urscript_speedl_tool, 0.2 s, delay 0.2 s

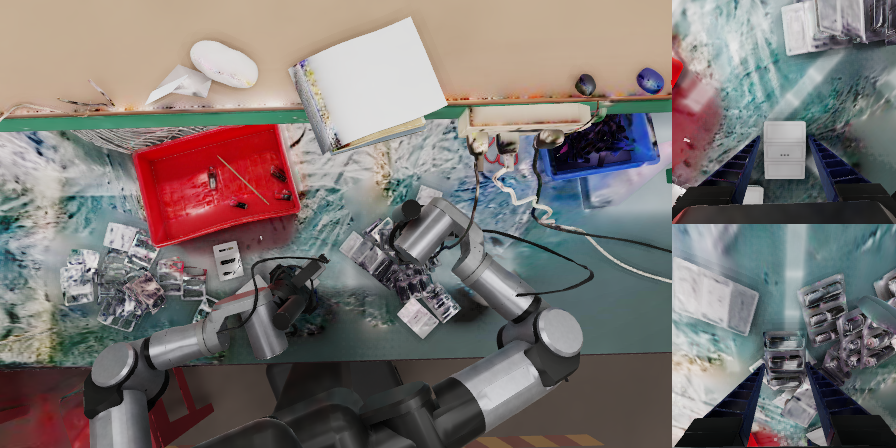R 150 1033 41, 1 100 0, 8 0 -100, 60. L -84 1049 -61, 24 94 24, 70 1 -71, 73. Camera 1071, 0 100 8, 100 0 0

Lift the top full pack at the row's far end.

speedl(in_tool([0.000, 0.000, -0.057, -0.01, -0.01, 0.01]), a=5) # right
rq_move(207) # right
speedl(in_tool([0.021, 0.003, -0.057, -0.01, -0.01, 0.00]), a=5) # left
rq_move(74) # left
